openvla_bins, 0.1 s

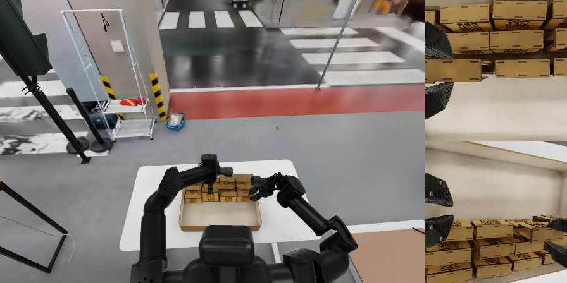R 223 324 1173, -46 52 72, -1 -81 58, 14. L -14 298 1235, 1 69 72, 0 72 -69, 34. Camera 1249, -1 -69 -72

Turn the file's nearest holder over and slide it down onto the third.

128 128 128 128 128 128 38 128 134 136 128 128 128 57
